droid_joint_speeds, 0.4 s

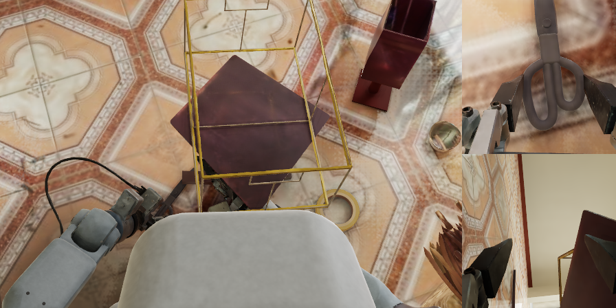R joints -58 68 -23 72 -70 0 36, 457 67 243, 73 68 9, -6 -6 100, 70. L joints 61 -54 8 -78 -17 25 17, 399 175 12, 39 -36 -85, -67 -74 0, 54. Camera 11 9 1354, 37 -1 -93, -2 -100 0

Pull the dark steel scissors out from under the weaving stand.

[-0.01, 0.01, -0.01, -0.02, -0.01, -0.01, 0.01, 0.25, 0.72, 0.01, -0.48, -0.37, -0.37, -0.04, -0.61, 0.57]
